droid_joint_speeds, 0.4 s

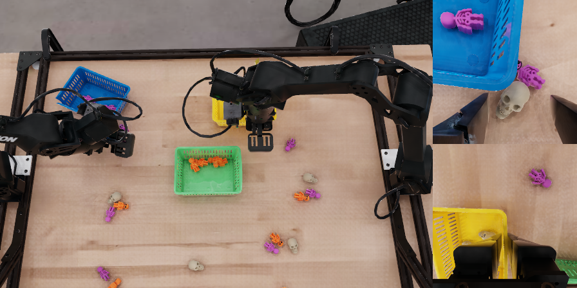R joints -21 114 79 -52 8 -20, 153 -123 49, 15 -2 -99, -99 0 -15, 5. L joints 18 78 25 -11 -18 -52, 131 228 27, 42 -29 -86, -31 -94 16, 42. Camera -271 -28 1006, 36 0 -93, -2 -100 -1

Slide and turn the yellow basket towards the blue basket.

[0.00, 0.00, 0.00, 0.00, 0.00, 0.00, 1.00, 0.03, 0.09, -0.01, 0.11, 0.01, 0.03, 0.47]
